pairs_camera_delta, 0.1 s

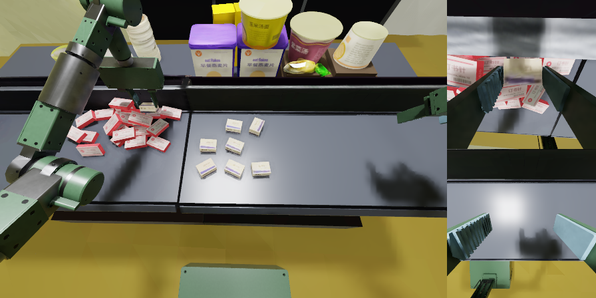R 453 -72 399, 2 11 99, 100 2 -3, 86. L -254 -153 589, -3 46 89, 100 0 3, 52. Base. Head 14 41. Camera 520, -2 -46 -89

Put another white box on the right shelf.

R: position x=+0 y=+0 z=+0 rotation rx=+0.0 ry=+0.0 rz=+0.1 | L: position x=-5 y=-1 z=-18 grip=-6 | base forward=+0 left=+0 turn_left=+0.0 | head pan=-0.2 tilt=-0.1
